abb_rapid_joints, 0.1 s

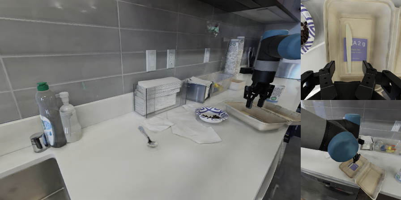R joints -229 -88 117 -120 -90 -25, 404 -258 92, 1 0 -100, -41 -91 0, 55. Camera 228 491 341, 73 -59 -35, -63 -78 0
MoveAbsJ [-229.0,-87.5,117.4,-120.1,-89.8,-24.6], vmax, fine, tool0;
g_MoveTo 55.2;

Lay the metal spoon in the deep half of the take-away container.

MoveAbsJ [-223.0,-84.9,114.8,-119.8,-90.2,-19.6], vmax, fine, tool0;
g_MoveTo 55.6;
